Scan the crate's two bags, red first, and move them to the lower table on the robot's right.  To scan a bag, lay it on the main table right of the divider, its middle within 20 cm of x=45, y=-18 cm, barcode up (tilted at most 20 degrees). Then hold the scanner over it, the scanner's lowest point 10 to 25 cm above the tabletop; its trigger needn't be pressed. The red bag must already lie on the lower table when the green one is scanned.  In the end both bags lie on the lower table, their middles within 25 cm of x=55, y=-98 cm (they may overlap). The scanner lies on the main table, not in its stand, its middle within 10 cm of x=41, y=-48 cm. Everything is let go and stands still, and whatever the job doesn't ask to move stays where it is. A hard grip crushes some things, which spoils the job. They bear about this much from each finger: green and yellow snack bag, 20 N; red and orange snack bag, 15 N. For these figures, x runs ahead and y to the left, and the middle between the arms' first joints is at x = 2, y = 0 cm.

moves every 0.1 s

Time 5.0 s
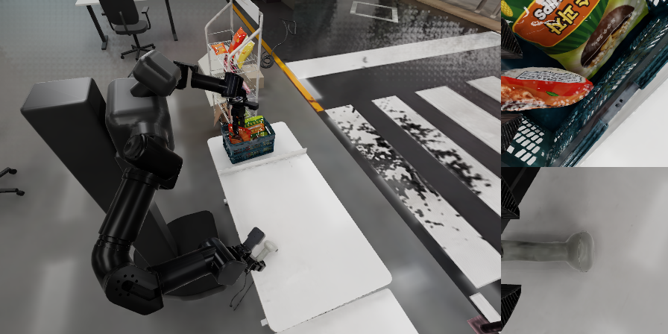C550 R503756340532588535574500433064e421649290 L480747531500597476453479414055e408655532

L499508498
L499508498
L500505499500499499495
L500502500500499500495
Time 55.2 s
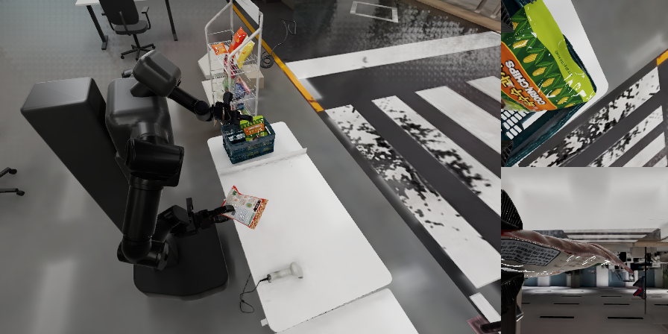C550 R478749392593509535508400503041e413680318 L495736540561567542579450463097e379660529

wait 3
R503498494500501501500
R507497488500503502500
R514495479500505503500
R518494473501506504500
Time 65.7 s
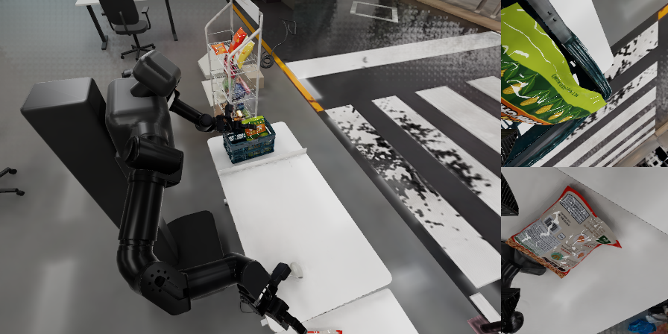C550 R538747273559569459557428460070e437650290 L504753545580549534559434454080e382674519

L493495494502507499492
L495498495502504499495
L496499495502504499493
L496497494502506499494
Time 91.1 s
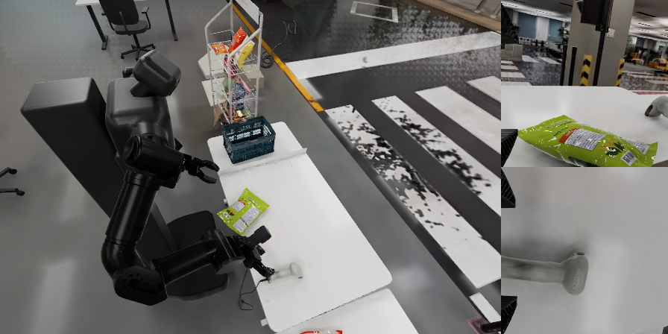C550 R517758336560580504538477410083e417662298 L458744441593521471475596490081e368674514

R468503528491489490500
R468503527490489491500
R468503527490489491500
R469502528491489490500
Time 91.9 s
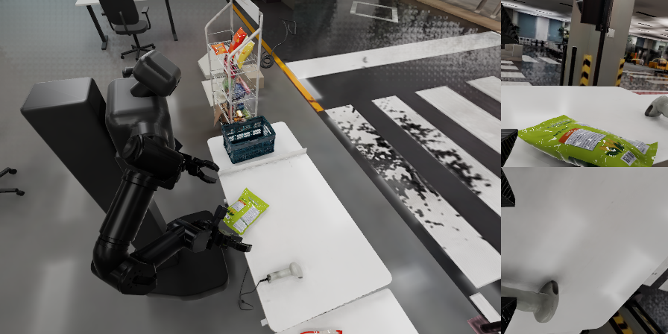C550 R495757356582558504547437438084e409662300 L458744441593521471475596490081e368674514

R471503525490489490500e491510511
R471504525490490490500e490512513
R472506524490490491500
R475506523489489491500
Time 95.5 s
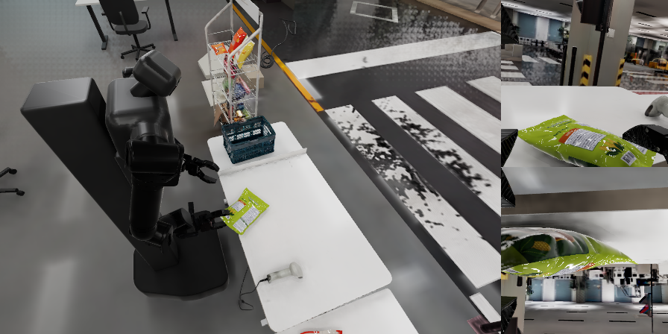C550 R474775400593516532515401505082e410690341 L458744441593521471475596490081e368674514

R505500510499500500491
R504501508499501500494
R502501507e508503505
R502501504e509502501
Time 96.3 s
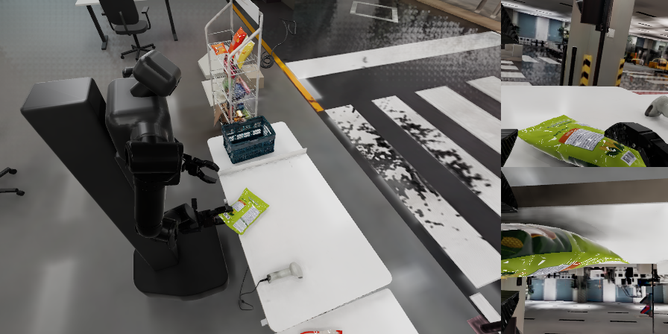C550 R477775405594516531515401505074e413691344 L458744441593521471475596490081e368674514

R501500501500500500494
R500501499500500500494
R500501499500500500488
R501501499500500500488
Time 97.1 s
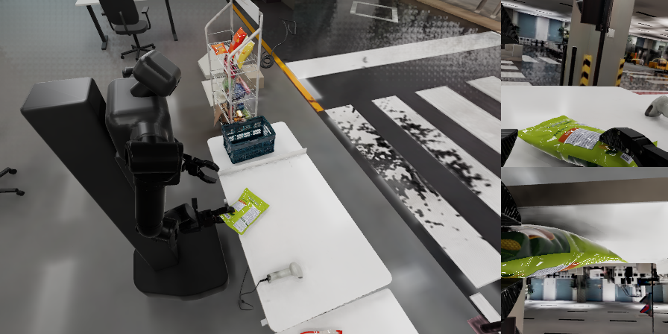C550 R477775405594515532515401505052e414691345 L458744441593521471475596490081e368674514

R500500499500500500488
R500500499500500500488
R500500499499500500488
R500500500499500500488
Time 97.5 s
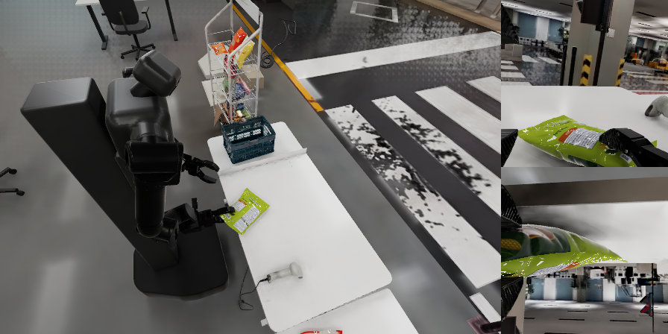C550 R477775405594515531514401505048e414691345 L458744441593521471475596490081e368674514

R499501500500500501494
R499501500500500501494
R499500500500500500494
R500500500500500500504
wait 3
R500491499
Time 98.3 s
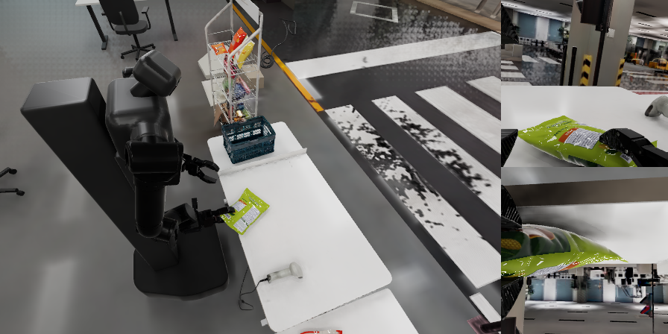C550 R477775405594516531515401505047e414691343 L458744441593521471475596490081e368674514

R501481497
R503463495
R504450494
R504444495
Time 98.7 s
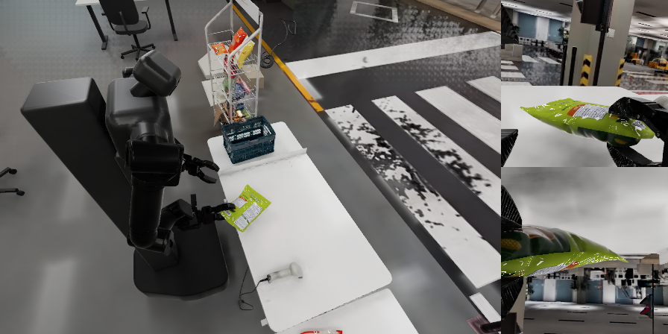C550 R478763403594517531515401507048e412688332 L458744441593521471475596490081e368674514

R503445495
R503457496
R502469497
R501484499
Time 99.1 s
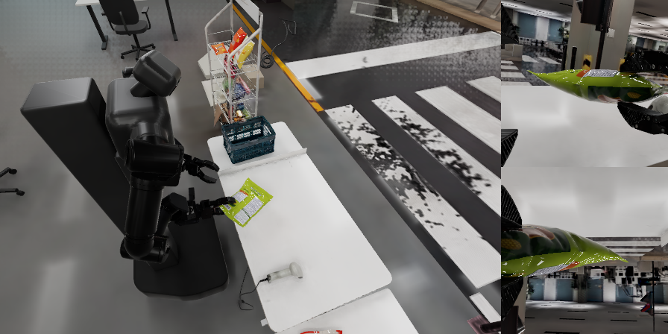C550 R479745401594516531515401505048e413682322 L458744441593521471475596490081e368674514

R500494500
hold
hold
R501498500
R501498500
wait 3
R505499494
R509498489500501501500
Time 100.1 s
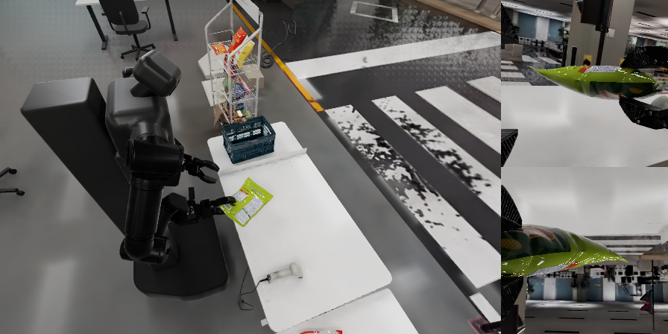C550 R480744399594516531515401505048e413681320 L458744441593521471475596490081e368674514

R516497480499503503500
R519496474499505504500
R522496471500505503500
R522496472500505503500
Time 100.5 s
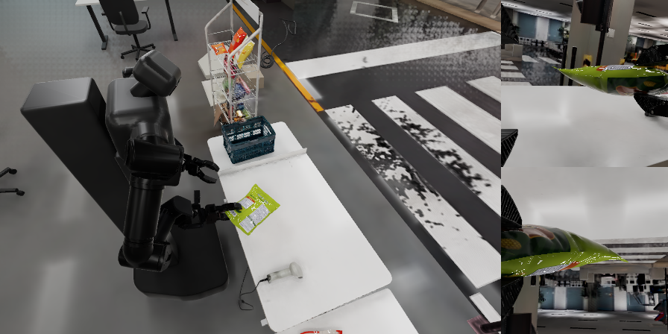C550 R488743389594521526521402505048e416678313 L458744441593521471475596490081e368674514

R522495471499504503500
R522495472500504503500
R522495472500505503500
R521495472500505503500
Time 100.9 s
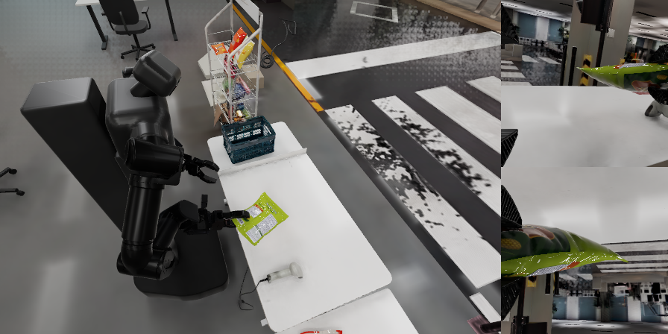C550 R495742379595526520525403504048e419673308 L458744441593521471475596490081e368674514

R521495472499504503500
R522495472499504503500
R522494472500505503500
R522495472500505503500
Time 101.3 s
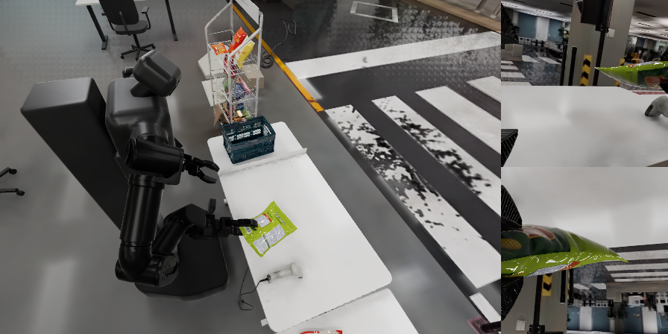C550 R505740365594531513531405503048e423667301 L458744441593521471475596490081e368674514

R522495472500504503500
R522494472500504503500
R522494472499504503500
R522494472499504503500e503487491
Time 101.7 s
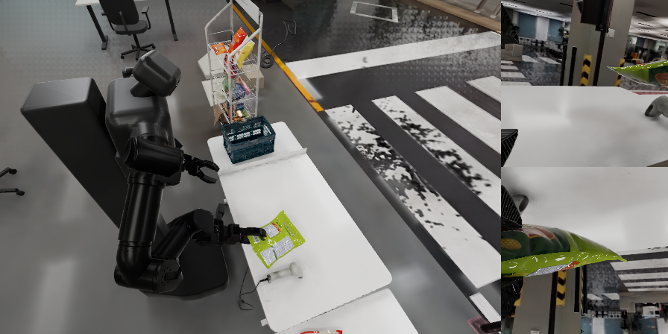C550 R513739354593536507536407502048e426661296 L458744441593521471475596490081e368674514

R523494472500505503500e502488492
R522495471500505503500
R523494471499504502500
R522495471499504502500
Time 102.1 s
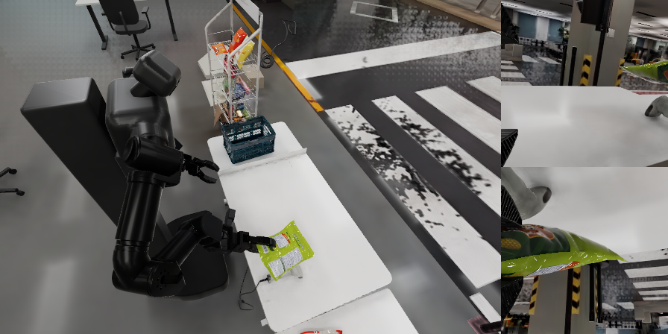C550 R522737342591541501541409500048e428656293 L458744441593521471475596490081e368674514

R522497472499504503500
R522498471499504503500
R523498471499505502500
R523500471499505503500
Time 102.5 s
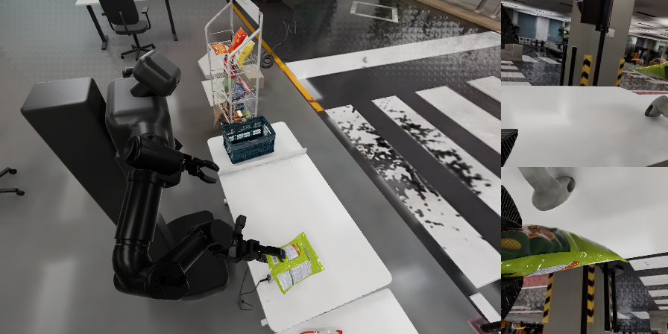C550 R529737332590544496544410498048e431653291 L458744441593521471475596490081e368674514

R523502472499504503500
R525501471499504502500
R524504471499504503500
R525504472499504502500
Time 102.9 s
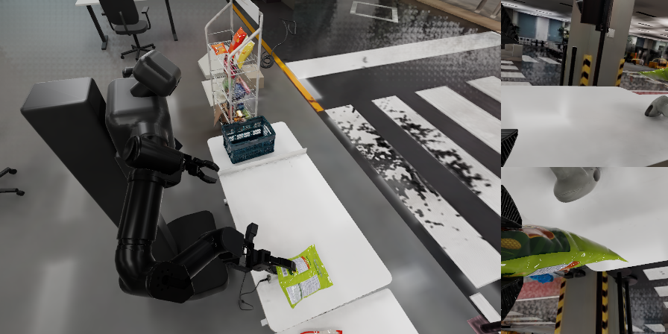C550 R539739320586550490549413496048e435651290 L458744441593521471475596490081e368674514

R525505472500505502500
R524507472500505503500
R526505472499504502500
R526505472499504502500
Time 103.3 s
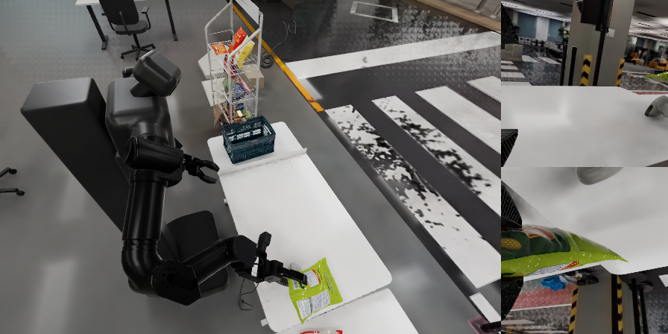C550 R548742309583553484553415494048e440652291 L458744441593521471475596490081e368674514

R524507472499505503500
R524507473499505503500
R524507473500504502500
R524506473500504502500
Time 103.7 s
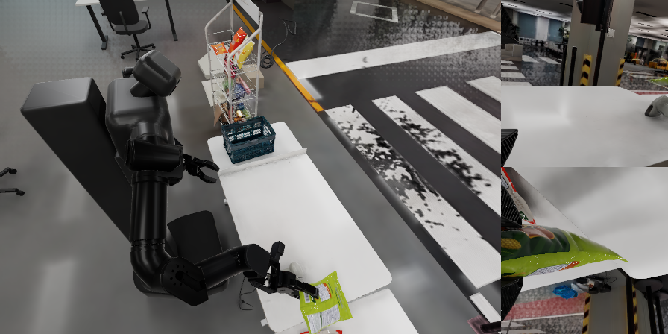C550 R557746298580557479556418491048e445654293 L458744441593521471475596490081e368674514

R523507471499505503500
R524507473499505503500
R524508473500504503500
R524508474500504502500
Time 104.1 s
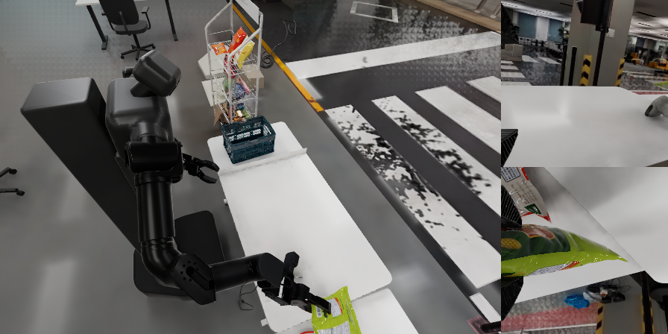C550 R566749287575560474560421489048e452657297 L458744441593521471475596490081e368674514

R523507472499505502500
R523508474500505503500
R521509476500505503500
R520511478500504502500
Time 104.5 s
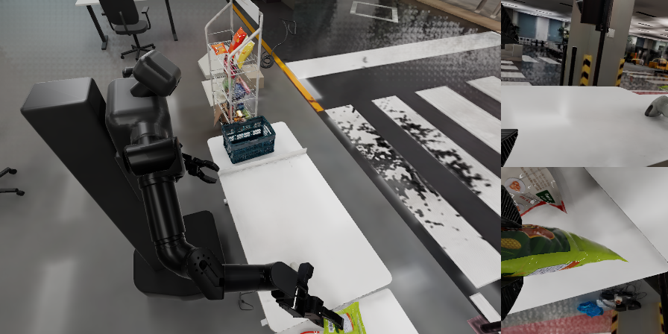C550 R573752278572563469562423486048e458661303 L458744441593521471475596490081e368674514

R514517484500503501500
R510520488500503501500
R505525494
R502526497
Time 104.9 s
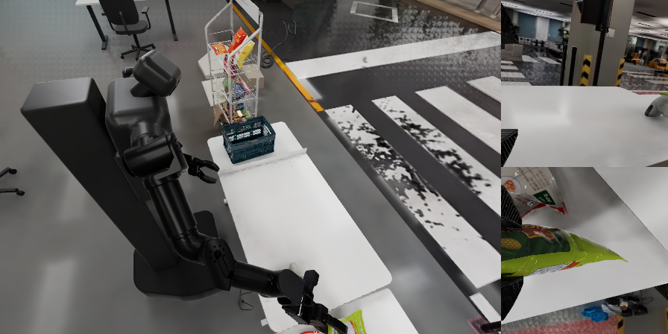C550 R578762273570564468563424485048e468667315 L458744441593521471475596490081e368674514

R500522499
R500516498
R498511500500501500538
R493509501500501500538
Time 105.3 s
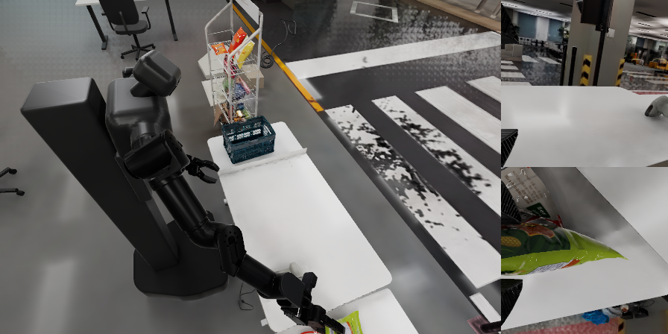C550 R577768273570564467563424485063e475670325 L458744441593521471475596490081e368674514

R492509504500500500530
R490512506501500500512
R490511506
R490512507
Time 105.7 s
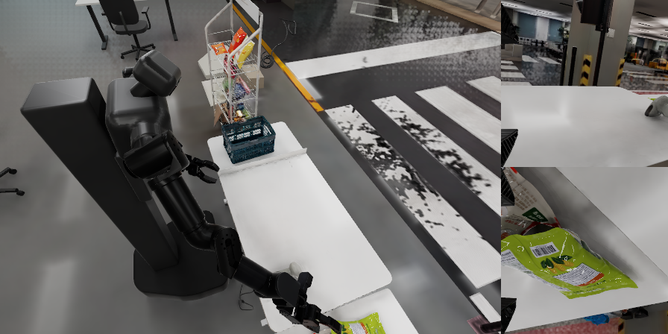C550 R574771275570564467562423485085e473672325 L458744441593521471475596490081e368674514

R492511506
R494507504
R495506504
R495506504
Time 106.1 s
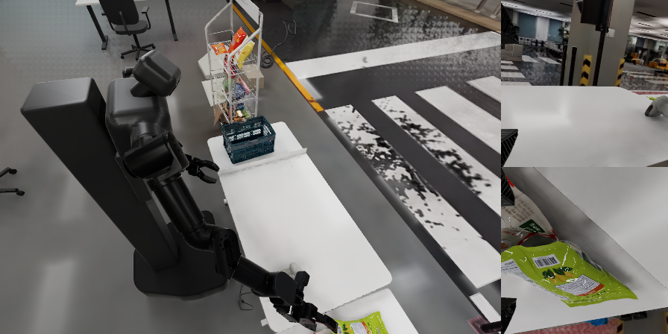C550 R572774276570564468562423485085e471673325 L458744441593521471475596490081e368674514

R494507503
R494508505
R495507504
R496505502
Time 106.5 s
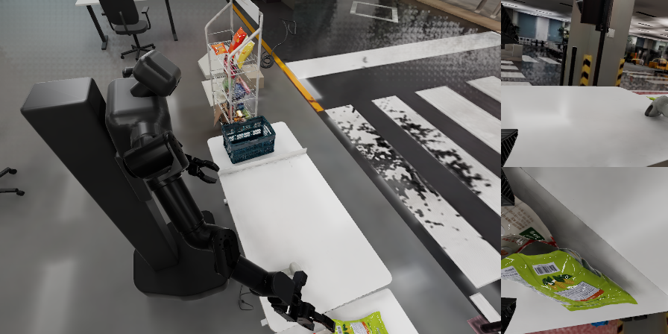C550 R570776277570564467562423485085e471674325 L458744441593521471475596490081e368674514

R498503502
R499502502
R499502502
R499502502
R499502503
R499502502
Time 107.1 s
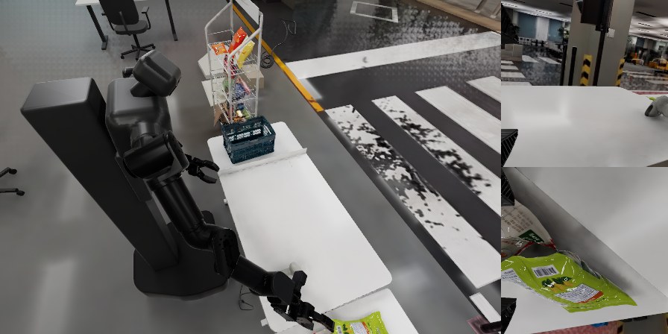C550 R570776277570564468562423484085e470674325 L458744441593521471475596490081e368674514

hold
hold
R502499501
hold
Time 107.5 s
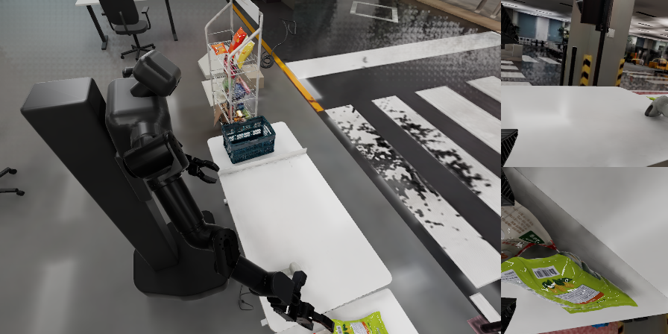C550 R570776277570564468562424484085e470674325 L458744441593521471475596490081e368674514

hold
hold
hold
R496497502
R492493504
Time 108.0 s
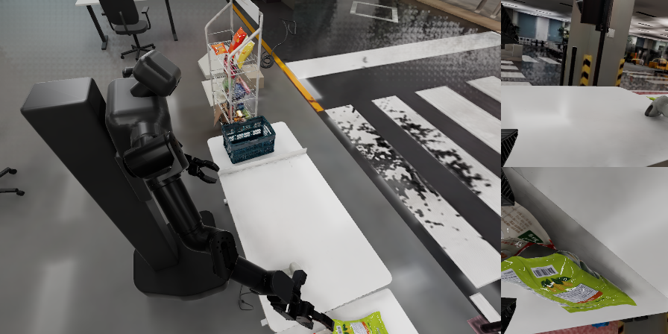C550 R569775278570564467562423484085e467673322 L458744441593521471475596490081e368674514

R485487507
R480483509
R478480511
R478479512
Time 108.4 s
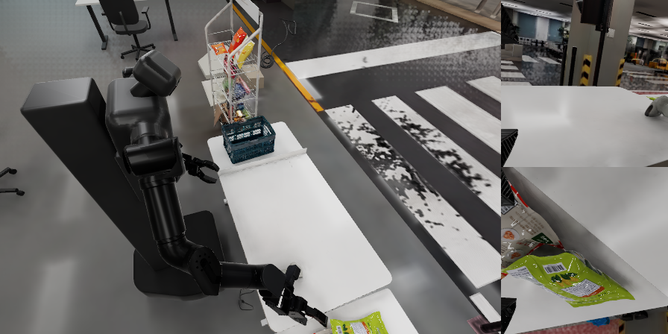C550 R561768281570564467562424484085e455669308 L458744441593521471475596490081e368674514

R479472511
R481465509
R484457508
R486453508
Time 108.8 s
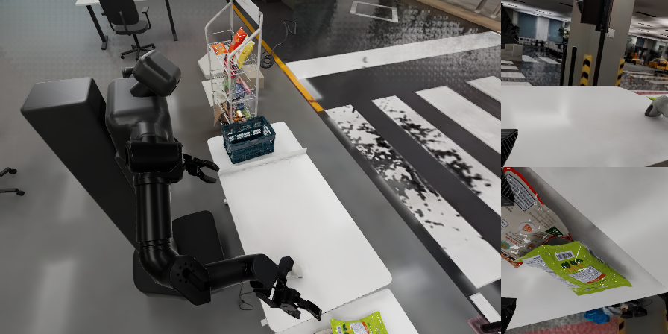C550 R554754284569564467563424483085e447659297 L458744441593521471475596490081e368674514

R490463507
R493473505
R495488502
R499495500
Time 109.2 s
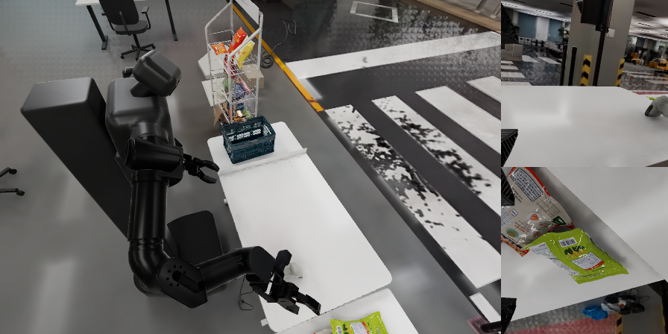C550 R552745286570564468562424484085e445651292 L458744441593521471475596490081e368674514

hold
hold
hold
hold
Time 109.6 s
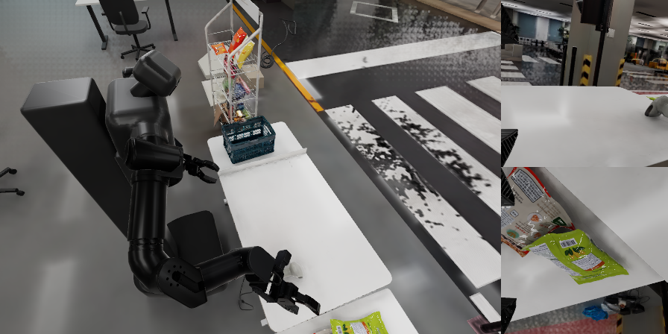C550 R551745286570564468563424484085e445651292 L458744441593521471475596490081e368674514

hold
hold
hold
hold
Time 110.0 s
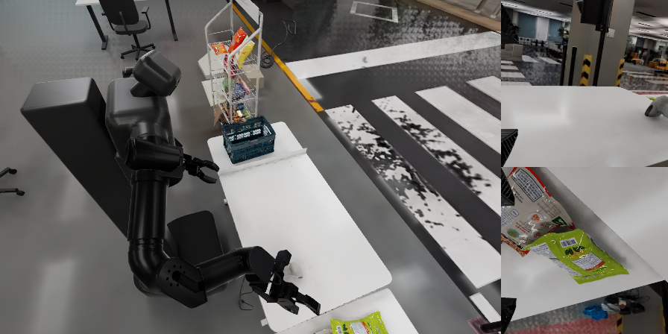C550 R551745286570564468563424484085e445651292 L458744441593521471475596490081e368674514

hold
hold
hold
hold
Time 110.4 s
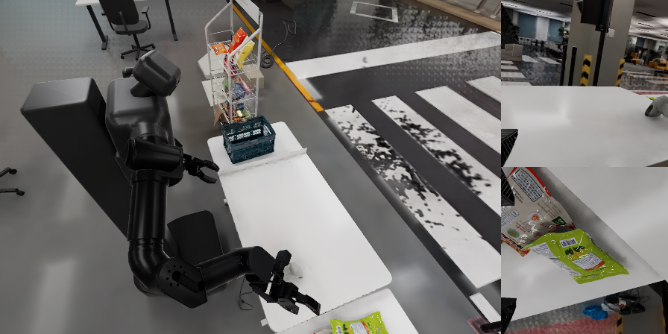C550 R551745286570564468563424484085e445650292 L458744441593521471475596490081e368674514

done
